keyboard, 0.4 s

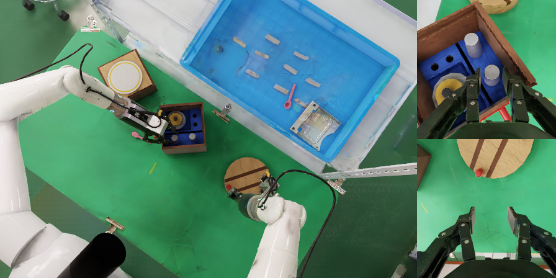R 90 1351 13, -20 98 8, 67 19 -72, 49. L -124 1411 238, 60 76 -26, -44 4 -90, 33. Camera 1539, 0 99 16, 100 0 0

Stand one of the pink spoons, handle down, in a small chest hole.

L> a15 r39 w6
